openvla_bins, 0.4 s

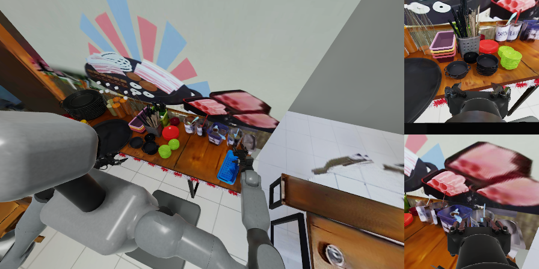R 242 62 945, -3 -56 83, 100 -3 2, 45. L -585 157 1009, 43 -17 89, 85 42 -33, 89. Camera 1018, 0 -62 -79

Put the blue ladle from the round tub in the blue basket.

156 86 183 160 134 138 127 128 128 128 128 128 128 255
